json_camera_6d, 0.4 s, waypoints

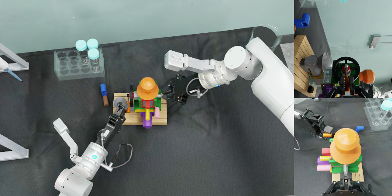R 57 -10 1065, -72 29 63, 2 -90 44, 7. L -65 31 1054, 48 -78 41, 2 -46 -89, 10. Camera 1083, 0 -44 -90
{"right": {"position": [0.057, -0.010, 1.065], "rotation": [-0.698, -0.324, -0.639, 0.018, -0.899, 0.437], "gripper": 0.007}, "left": {"position": [-0.065, 0.031, 1.054], "rotation": [-0.876, -0.435, 0.207, 0.017, -0.458, -0.889], "gripper": 0.010}}

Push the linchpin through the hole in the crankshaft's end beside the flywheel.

{"right": {"position": [0.057, -0.009, 1.065], "rotation": [-0.701, -0.280, -0.656, 0.017, -0.926, 0.377], "gripper": 0.000}, "left": {"position": [-0.069, 0.035, 1.051], "rotation": [-0.860, -0.450, 0.242, 0.007, -0.484, -0.875], "gripper": 0.000}}
